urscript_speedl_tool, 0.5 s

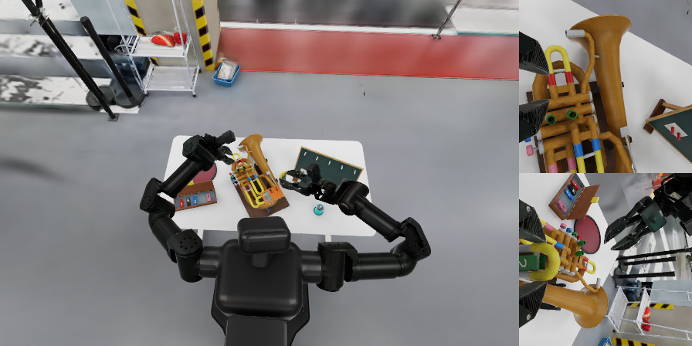R 104 1114 572, -70 46 54, 65 11 75, 45. L -148 1184 715, 43 87 23, 29 11 -95, 32. Camera 1415, -1 88 47, 100 1 0

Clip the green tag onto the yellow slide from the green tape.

speedl(in_tool([-0.014, 0.082, -0.061, -0.39, -0.16, 0.25]), a=5) # right
rq_move(170) # right
speedl(in_tool([-0.031, -0.105, 0.064, 0.25, -0.23, -0.18]), a=5) # left
rq_move(183) # left
